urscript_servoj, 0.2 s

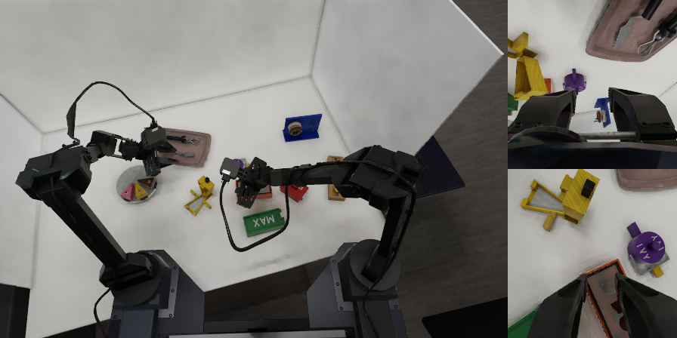R joints 48 16 37 40 4 -60, 278 36 91, 32 45 -84, 91 -38 14, 27. L joints 15 18 31 122 -55 -42, 383 247 122, 22 -66 -72, 97 18 13, 34. Camera -118 6 942, 47 -2 -88, -5 -100 -1
servoj([0.8342, 0.2854, 0.6512, 0.6923, 0.0754, -1.0555]) # right
rq_move(152) # right
servoj([0.2640, 0.3086, 0.5390, 2.1237, -0.9640, -0.7409]) # left
rq_move(127) # left

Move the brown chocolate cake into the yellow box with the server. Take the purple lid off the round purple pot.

servoj([0.6848, 0.3149, 0.5399, 0.7531, 0.2999, -1.2803]) # right
rq_move(150) # right
servoj([0.2371, 0.3684, 0.3663, 2.3187, -1.0093, -0.8607]) # left
rq_move(126) # left
